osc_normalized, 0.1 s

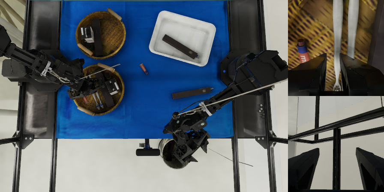R -374 -220 129, -55 -53 -65, 69 -72 0, 46. L -100 260 27, 1 2 -100, 39 -92 -1, 15. Camera -235 11 958, 12 -1 -99, 0 -100 1

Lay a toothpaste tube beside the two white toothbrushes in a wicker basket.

[0.077, 0.004, -0.013, 0.042, -0.044, 0.074, -0.33, -0.001, 0.001, 0.094, 0.000, 0.000, 0.000, 0.59]
